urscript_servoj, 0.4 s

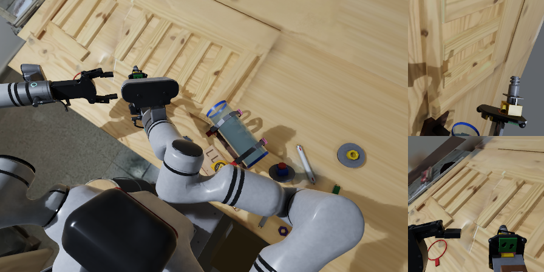R joints 89 92 -125 -104 -119 -59 249, 288 199 246, 26 72 -65, 69 -60 -40, 29. L joints 46 -45 83 105 8 54 -195, 270 309 249, 69 -61 -39, 59 15 80, 64. Camera 228 -95 763, 11 19 -97, 54 -84 -10
servoj([1.5500, 1.6007, -2.1803, -1.8179, -2.0721, -1.0361, 4.3536]) # right
rq_move(138) # right
servoj([0.8111, -0.7862, 1.4543, 1.8405, 0.1336, 0.9419, -3.3992]) # left
rq_move(1) # left

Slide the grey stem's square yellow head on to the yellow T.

servoj([1.5500, 1.6012, -2.1803, -1.8184, -2.0730, -1.0361, 4.3548]) # right
rq_move(255) # right
servoj([0.6668, -0.6535, 1.5424, 1.8230, 0.1454, 0.8557, -3.5274]) # left
rq_move(2) # left
